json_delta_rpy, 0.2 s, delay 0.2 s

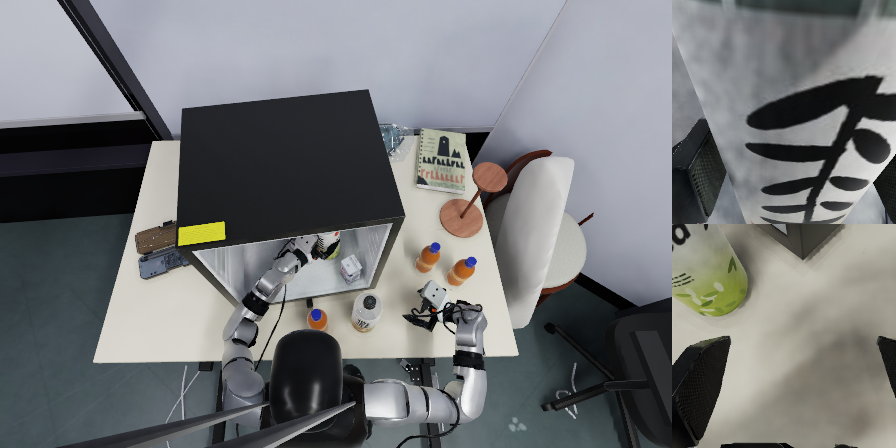R 239 -257 82, 35 67 -65, 82 -56 -14, 84. L 422 -20 147, 71 -68 -20, -69 -72 2, 66. Camera 6 -40 1031, 45 0 -89, 0 -100 0

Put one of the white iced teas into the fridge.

{"left": {"position": {"x": -0.1, "y": -0.4, "z": 0.6}, "grip": 0.30}}
